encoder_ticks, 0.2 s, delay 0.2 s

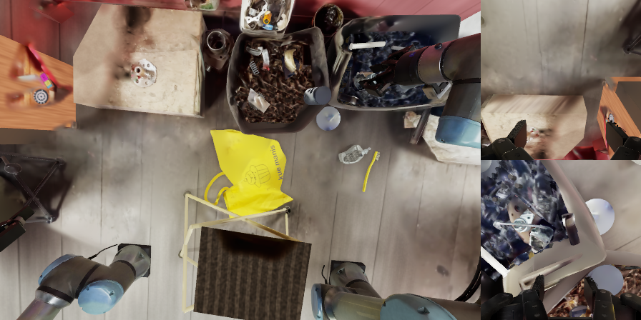R joints 86 -56 62 -105 -77 -59, 776 -328 242, 14 21 -97, -84 55 0, 48. L joints 73 -126 112 -103 -82 -15, 376 534 427, 45 1 -89, -1 100 1, 88. Camera 563 20 862, -10 1 -100, 7 -100 -2
3031,1415,2751,857,1168,1377,48,2881,619,3318,880,1112,1878,88

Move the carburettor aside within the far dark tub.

3013,1453,2710,901,1184,1217,78,2881,619,3318,880,1112,1878,88
